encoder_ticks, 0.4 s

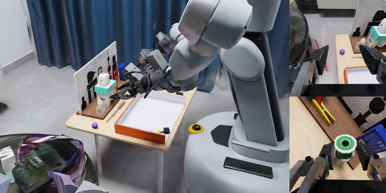R joints -55 53 -16 83 3 -16 -2, 491 -149 79, 67 32 -67, 69 -59 42, 38. L joints 48 -19 50 -114 -59 -26 -42, 386 271 212, 86 -12 -49, -8 -99 9, 57. Camera -54 1102 756, 32 -80 -51, -93 -36 -1
1427,2648,1863,2987,2081,1869,2021,38,2593,1837,2618,750,1377,1750,1570,57

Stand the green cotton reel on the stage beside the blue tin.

1396,2727,1932,2922,2179,1939,2069,27,2593,1837,2618,750,1377,1750,1570,57
